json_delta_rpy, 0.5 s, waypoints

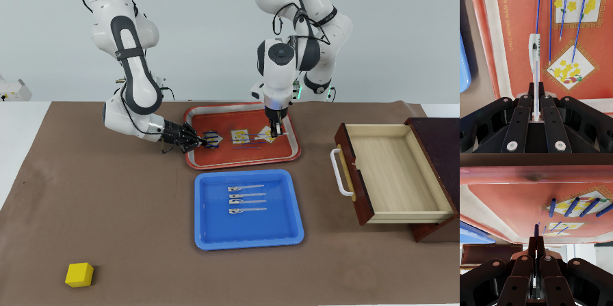R 410 -102 59, -9 84 -54, -100 -10 0, 4. L 391 152 85, -3 10 -99, -100 -8 2, 8. Camera 1049 -38 875, -59 3 -81, 2 100 2

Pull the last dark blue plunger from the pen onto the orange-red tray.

{"right": {"position": {"x": 4.3, "y": -0.1, "z": -17.8}, "rotation": {"roll": -0.7, "pitch": 0.0, "yaw": -0.1}, "grip": 0.00}, "left": {"position": {"x": 3.4, "y": 6.1, "z": -17.4}, "rotation": {"roll": 5.8, "pitch": -0.7, "yaw": 1.1}, "grip": 0.00}}
